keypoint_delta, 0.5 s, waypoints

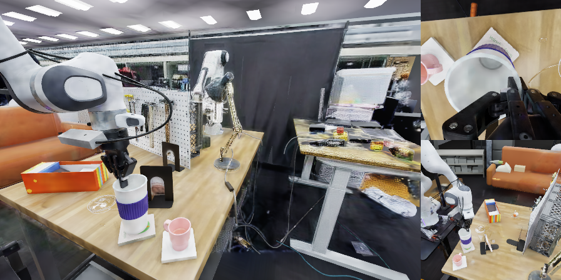R -254 286 449, 6 100 -3, -88 7 48, 7. Camera 444, 1 31 95, 100 -3 0

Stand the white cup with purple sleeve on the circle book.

R500500500524497487477501512
